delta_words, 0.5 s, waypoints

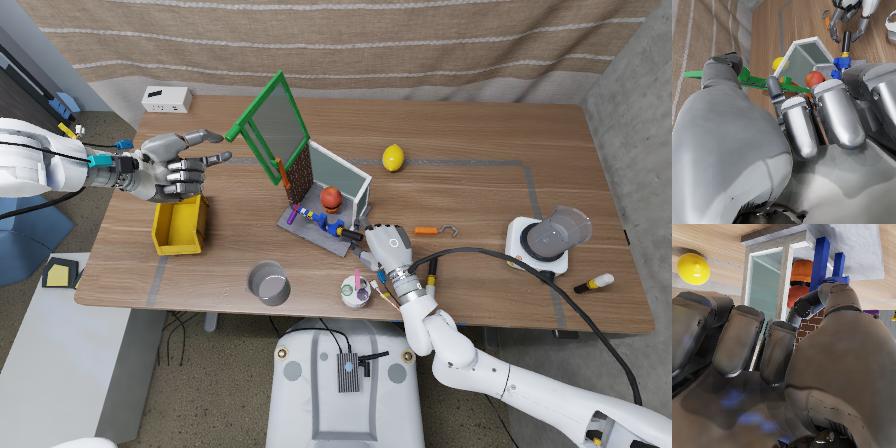R 36 767 329, -41 76 51, -19 47 -86, 26, tips -54 -144 236, -51 -178 236, -26 -143 137, -5 -145 133, 14 -152 126. L -211 486 379, 97 -3 23, 4 100 -2, 32, tips -61 148 217, -60 190 218, -29 154 120, -8 155 117, 11 162 110. Camera 863, -2 91 42, 100 2 0

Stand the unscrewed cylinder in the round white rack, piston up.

R left 1 up 5 away 1 tipnear 17 cw 9 tipleft 9 open 3t500500500i500500500 L tipaway 0 open 2t500500500i500499500m500500500
